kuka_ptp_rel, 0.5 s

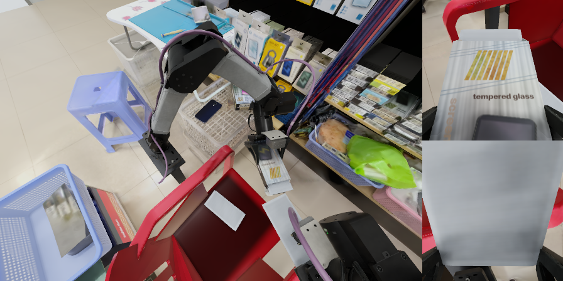R joints 67 89 70 -72 0 -6, 101 -159 597, 0 -1 -100, 96 -29 0, 75. L joints -31 119 79 -48 58 85, 253 82 557, -41 -74 -53, -88 47 3, 80. Camera -20 62 1044, 30 36 -88, 76 -65 0

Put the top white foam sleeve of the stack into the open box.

R: PTP_REL {A1 -2.59, A2 3.62, A3 -0.73, A4 3.83, A5 0.21, A6 2.67}
R: GRIP(70.4)
L: PTP_REL {A1 0.00, A2 0.00, A3 0.00, A4 0.00, A5 0.00, A6 -0.07}
L: GRIP(76.1)
